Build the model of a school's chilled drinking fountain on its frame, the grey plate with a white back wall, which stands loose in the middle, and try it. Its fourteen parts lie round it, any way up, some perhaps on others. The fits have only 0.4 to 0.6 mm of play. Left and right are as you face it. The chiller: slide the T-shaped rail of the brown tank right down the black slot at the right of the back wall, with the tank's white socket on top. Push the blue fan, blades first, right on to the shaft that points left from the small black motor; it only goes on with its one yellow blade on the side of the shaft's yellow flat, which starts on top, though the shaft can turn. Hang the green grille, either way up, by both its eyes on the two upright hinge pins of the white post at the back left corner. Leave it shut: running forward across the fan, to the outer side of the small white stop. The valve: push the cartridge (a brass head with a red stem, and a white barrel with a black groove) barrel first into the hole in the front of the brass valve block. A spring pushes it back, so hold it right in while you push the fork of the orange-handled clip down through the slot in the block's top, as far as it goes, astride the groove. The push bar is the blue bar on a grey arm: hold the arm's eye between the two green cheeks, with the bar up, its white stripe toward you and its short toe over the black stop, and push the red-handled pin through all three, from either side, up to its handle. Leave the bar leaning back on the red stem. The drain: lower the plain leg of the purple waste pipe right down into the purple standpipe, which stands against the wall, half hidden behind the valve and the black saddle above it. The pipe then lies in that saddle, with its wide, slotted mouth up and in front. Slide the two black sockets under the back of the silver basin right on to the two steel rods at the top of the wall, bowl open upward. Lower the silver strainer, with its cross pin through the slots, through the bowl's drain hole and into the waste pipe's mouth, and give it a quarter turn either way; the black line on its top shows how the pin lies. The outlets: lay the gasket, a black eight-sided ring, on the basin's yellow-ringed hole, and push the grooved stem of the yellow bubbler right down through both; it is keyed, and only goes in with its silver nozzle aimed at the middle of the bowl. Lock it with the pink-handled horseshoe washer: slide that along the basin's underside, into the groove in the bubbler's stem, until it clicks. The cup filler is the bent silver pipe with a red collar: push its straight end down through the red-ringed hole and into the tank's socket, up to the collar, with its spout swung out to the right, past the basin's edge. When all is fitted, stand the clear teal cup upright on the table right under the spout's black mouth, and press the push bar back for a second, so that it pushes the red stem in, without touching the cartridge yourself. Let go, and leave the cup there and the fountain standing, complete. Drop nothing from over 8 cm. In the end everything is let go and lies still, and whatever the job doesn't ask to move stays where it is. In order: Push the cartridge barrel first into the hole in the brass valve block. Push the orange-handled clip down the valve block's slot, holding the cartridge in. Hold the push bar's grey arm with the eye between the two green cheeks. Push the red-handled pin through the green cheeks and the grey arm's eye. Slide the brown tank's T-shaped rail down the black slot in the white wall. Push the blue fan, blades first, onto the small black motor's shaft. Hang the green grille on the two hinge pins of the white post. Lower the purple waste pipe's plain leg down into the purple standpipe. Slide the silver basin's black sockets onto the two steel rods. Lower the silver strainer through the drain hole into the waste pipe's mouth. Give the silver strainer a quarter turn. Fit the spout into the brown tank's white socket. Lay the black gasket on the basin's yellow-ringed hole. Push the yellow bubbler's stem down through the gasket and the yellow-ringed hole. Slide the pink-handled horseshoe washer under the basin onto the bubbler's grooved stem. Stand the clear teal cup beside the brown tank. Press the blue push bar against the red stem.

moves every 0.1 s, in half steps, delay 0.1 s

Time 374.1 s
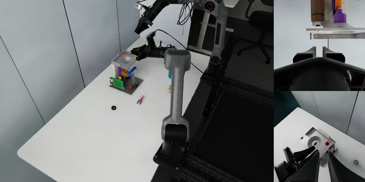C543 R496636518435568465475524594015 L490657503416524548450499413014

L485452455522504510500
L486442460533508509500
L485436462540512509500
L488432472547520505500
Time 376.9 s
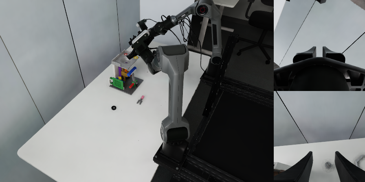C543 R488668546428558539554510584043 L490630493454486588424558469014

R506564518516518507500
R504572507515514505500
R503578498514510504500
R504584491513506502500
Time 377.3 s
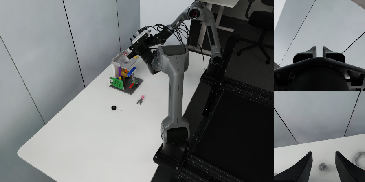C543 R489680548431553550562505579043 L490630493454486587424558469014

R506586487510502501500
R505570488507500500500
R504552491
R502526496
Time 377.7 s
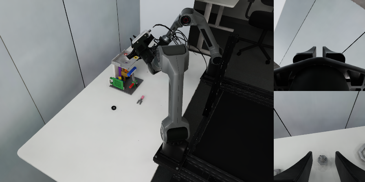C543 R489694546433551553563502578043 L490630493454486587424558469014

R502508499
hold
R503496501
R503496501
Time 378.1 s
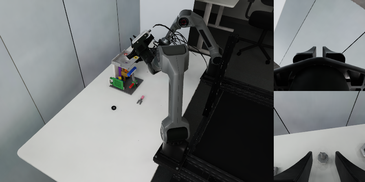C543 R490697546433551554563501578043 L490630493454486587424558469014

R503496501
hold
hold
hold
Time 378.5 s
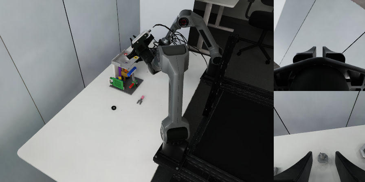C543 R490696546432550554563501578043 L490630493454486587424558469014

hold
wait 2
R493512504
R489524509
R485530511
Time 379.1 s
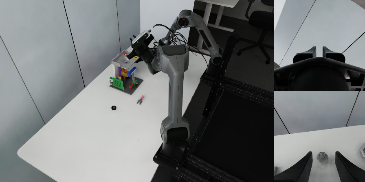C543 R490697546432550554562500578043 L490630493454486587424558469014

R485520511
R486514513
R486510515
R487510517
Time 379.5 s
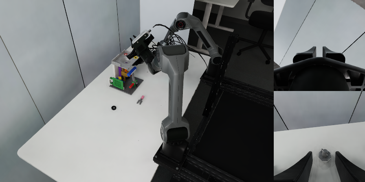C543 R489702545432551553562500579043 L490630493454486587424558469014

R488508516
R488508516
R488508516
R490506515
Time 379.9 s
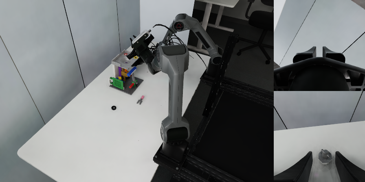C543 R487704546432551553562500579043 L490630493454486587424558469014

R492502514
R495498512
R495496512501502502460
R495496512500502500460
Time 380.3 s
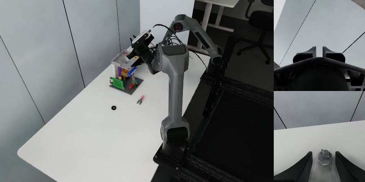C543 R487705547432551553562500579036 L490630493454486587424558469014

R495496512500502500472
R498498508498502501476
R500500504500502500476
R501502502499500498476
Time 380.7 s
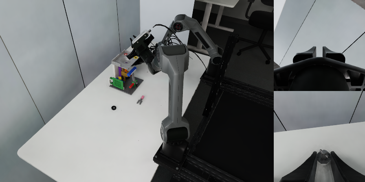C543 R486705548432550554562501578025 L490630493454486587424558469014

hold
hold
hold
hold
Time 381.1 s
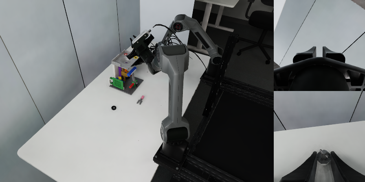C543 R486705548432551553562501578025 L490630493454486587424558469014

hold
R500482500 L512504481501510495500
R503466501497502499490 L525508464504520486500
R509452499494504501490 L540512446505530476512
R515448498489506502490 L549508437504534472512
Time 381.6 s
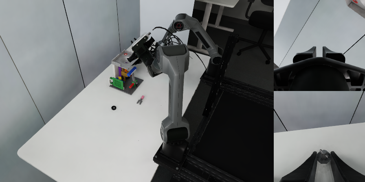C543 R486702548432551553562501579025 L492633489458489590425561473016

R530448492479510503490 L555510435504536467515
R540450486470514504490 L560516437501538467510
R550448478460518507490 L554514454501532469505
R554448473455520510490 L547512470500528472500
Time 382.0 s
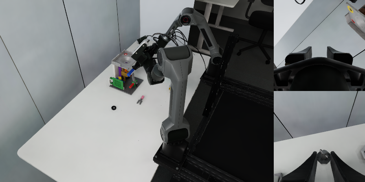C543 R489692547433555551565510575025 L501637478475495597434574486033

R554452466451520512490 L529504495501518481500
R554454462449520511490 L516498512500512488500
R555456452443520513490 L507494512501506495500
R557454443439522515490 L502494511
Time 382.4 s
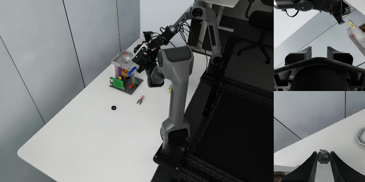C543 R495683543434561544571530564025 L506639476484498599442581492034

R557454434433524516490 L500496507
R554454429431524517490 L499496505
R549454421426522516490 L499496505
R546452415423522515490 L499498505
